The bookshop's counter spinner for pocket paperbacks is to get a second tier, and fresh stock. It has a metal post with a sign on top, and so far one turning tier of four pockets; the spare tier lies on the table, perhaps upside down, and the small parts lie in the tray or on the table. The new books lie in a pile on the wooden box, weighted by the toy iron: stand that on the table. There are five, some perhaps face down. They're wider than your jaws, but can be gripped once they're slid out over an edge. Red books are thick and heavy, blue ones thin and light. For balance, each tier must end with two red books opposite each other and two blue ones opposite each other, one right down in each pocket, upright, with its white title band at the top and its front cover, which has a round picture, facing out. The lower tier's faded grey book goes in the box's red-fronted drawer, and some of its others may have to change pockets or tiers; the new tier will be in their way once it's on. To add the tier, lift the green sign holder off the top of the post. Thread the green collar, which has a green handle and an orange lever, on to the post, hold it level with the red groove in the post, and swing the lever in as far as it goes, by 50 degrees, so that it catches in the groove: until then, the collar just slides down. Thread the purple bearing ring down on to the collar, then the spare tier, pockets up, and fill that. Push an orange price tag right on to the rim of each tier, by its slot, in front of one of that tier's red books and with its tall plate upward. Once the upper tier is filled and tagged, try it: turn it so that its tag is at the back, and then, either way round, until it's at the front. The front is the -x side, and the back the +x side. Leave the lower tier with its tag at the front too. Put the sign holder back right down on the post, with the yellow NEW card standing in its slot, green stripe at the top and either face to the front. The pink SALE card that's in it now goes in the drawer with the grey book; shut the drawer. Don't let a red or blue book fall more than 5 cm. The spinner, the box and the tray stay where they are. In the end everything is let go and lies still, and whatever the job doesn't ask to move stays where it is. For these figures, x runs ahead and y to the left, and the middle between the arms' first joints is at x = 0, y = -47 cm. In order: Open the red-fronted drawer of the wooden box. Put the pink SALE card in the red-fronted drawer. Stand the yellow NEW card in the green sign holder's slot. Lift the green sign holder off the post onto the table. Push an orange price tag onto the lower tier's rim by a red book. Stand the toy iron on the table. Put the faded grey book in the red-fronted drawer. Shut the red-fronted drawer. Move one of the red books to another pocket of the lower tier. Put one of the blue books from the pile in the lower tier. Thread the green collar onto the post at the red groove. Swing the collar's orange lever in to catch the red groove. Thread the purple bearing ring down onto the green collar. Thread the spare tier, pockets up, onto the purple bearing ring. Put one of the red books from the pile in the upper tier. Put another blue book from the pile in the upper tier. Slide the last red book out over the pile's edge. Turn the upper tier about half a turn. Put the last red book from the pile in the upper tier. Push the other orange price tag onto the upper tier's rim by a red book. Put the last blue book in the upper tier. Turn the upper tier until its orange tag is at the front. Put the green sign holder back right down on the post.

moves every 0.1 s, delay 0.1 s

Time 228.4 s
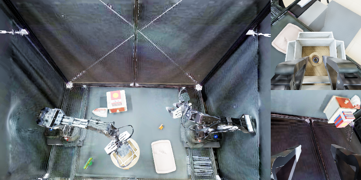C563 R560730338447564556416473453053 L491742270536582456578499563028

L501508501
L501506501
L500504501
L500504501
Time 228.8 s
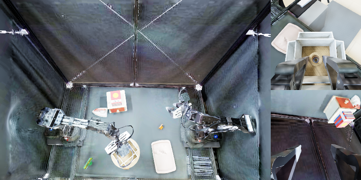C563 R560730338447564556416473452053 L491743270536582456578499563028

L500504501
L500503501
L500503500
hold
L500508500
L500516500
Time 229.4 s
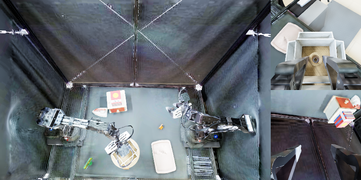C563 R560730338448564556416473452053 L491744270536582456578499563028

L500522501
L500523500
L500523500
L500521500
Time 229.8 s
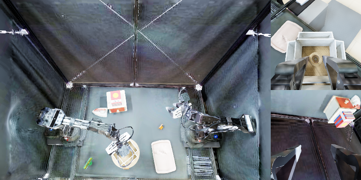C563 R560730338448564556416473452053 L491751270536582456578499563028

L500517501
L500516501
L499515500
L500515500
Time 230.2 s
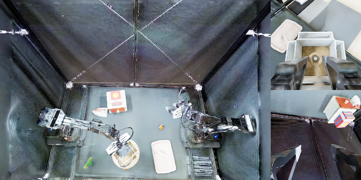C563 R560730338448564556416473452053 L491756270537582456578498563028

L499514500
L499513501
L499512501
L500513501
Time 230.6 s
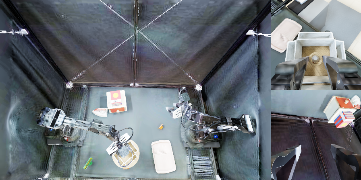C563 R560730338448564556416473452053 L491758270537582456578498563028

L499512500
L500509501
L499507500
L499506501501501502515
